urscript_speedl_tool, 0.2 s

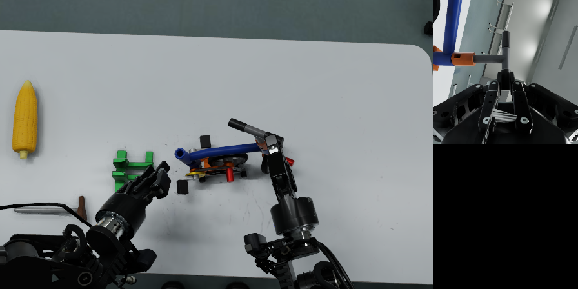R 102 815 258, -22 5 97, -29 -96 -2, 16. L -117 899 229, 36 55 75, -79 61 -7, 36. Camera 1044, 0 95 30, 100 0 0

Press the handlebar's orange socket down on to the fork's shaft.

speedl(in_tool([0.001, -0.002, 0.001, 0.00, 0.00, 0.00]), a=5) # right
rq_move(255) # right
speedl(in_tool([0.000, 0.000, 0.000, 0.00, 0.00, 0.00]), a=5) # left
rq_move(148) # left
